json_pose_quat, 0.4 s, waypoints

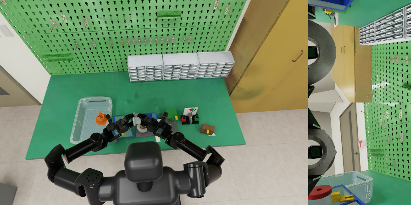R 463 34 313, 58 82 -5, -9 0 -100, 73. L 471 57 313, 53 -85 0, 0 -1 100, 99. Camera -109 -39 1425, 53 -3 -85, -8 -100 -1
{"right": {"position": [0.463, 0.034, 0.313], "rotation": [0.663, -0.683, 0.243, -0.185], "gripper": 0.073}, "left": {"position": [0.471, 0.057, 0.313], "rotation": [0.677, 0.681, 0.195, 0.198], "gripper": 0.099}}

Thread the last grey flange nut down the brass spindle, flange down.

{"right": {"position": [0.462, 0.034, 0.312], "rotation": [0.662, -0.685, 0.241, -0.186], "gripper": 0.053}, "left": {"position": [0.471, 0.056, 0.313], "rotation": [0.678, 0.682, 0.193, 0.194], "gripper": 0.106}}
